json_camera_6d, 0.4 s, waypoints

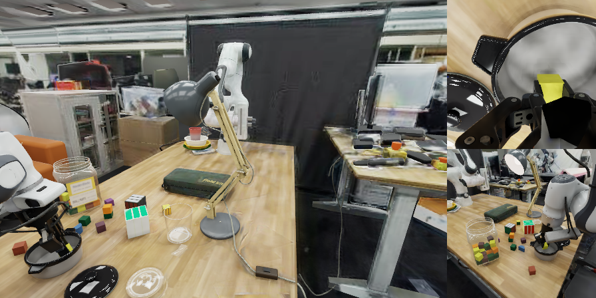R -441 276 605, 18 89 41, -53 -26 81, 26. Camera 493, 2 -95 -30
{"arm": {"position": [-0.441, 0.276, 0.605], "rotation": [-0.826, 0.365, -0.429, -0.532, -0.257, 0.807], "gripper": 0.026}}

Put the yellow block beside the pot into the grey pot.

{"arm": {"position": [-0.442, 0.283, 0.611], "rotation": [-0.837, 0.352, -0.419, -0.518, -0.268, 0.812], "gripper": 0.000}}
